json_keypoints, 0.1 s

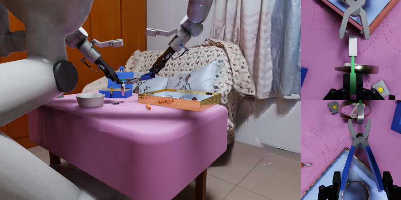R 362 -240 146, -4 67 -74, 87 39 30, 55. L 310 -89 103, 46 -49 -74, -87 -40 -28, 7. Camera -518 -566 180, 92 35 -17, 36 -93 -1
{"right": {"points": [367.3, -320.7, 234.3, 329.4, -254.5, 134.4, 394.4, -225.7, 156.7]}, "left": {"points": [254.4, -29.9, 191.5, 298.6, -94.2, 99.4, 321.8, -83.4, 106.8]}}

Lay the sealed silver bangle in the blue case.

{"right": {"points": [352.2, -329.2, 246.1, 310.5, -254.1, 154.7, 376.3, -229.2, 174.3]}, "left": {"points": [254.3, -29.9, 191.6, 301.3, -92.9, 100.4, 318.8, -84.9, 106.0]}}
